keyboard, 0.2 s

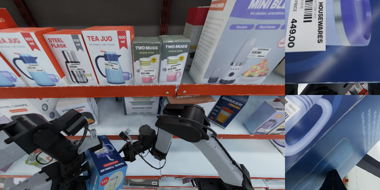R -130 536 186, -92 12 -37, -13 80 59, 0. L -222 463 133, 24 97 -7, 63 -21 -75, 81. Camera 883, 0 64 77, 100 1 0

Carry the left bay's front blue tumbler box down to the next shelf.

R> d10 r14 s6 i2 q4 j2 L> d8 r7 s2 e5 l2
